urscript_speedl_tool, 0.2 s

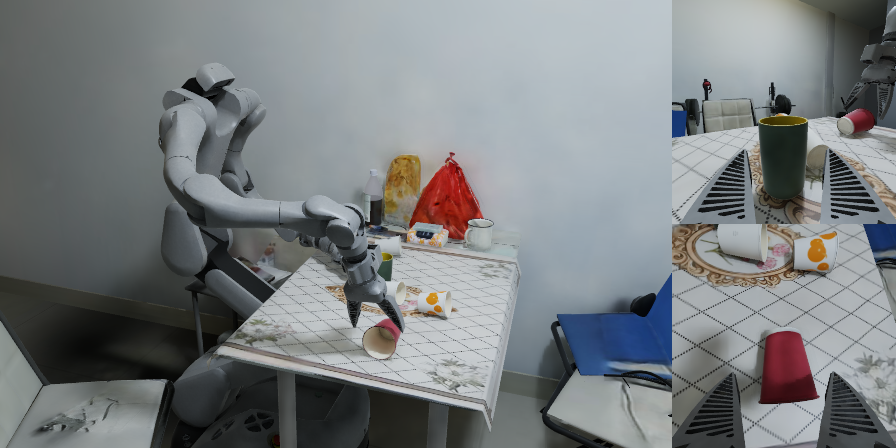R 109 789 1401, 26 93 27, 90 -13 -41, 119. L 119 806 1809, 64 5 -76, -76 0 -65, 98. Camera 868, 0 34 94, 100 0 0

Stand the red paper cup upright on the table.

speedl(in_tool([-0.002, -0.001, 0.085, 0.13, 0.00, -0.12]), a=5) # right
rq_move(2) # right
speedl(in_tool([-0.001, -0.003, 0.060, -0.04, -0.01, 0.01]), a=5) # left
rq_move(47) # left
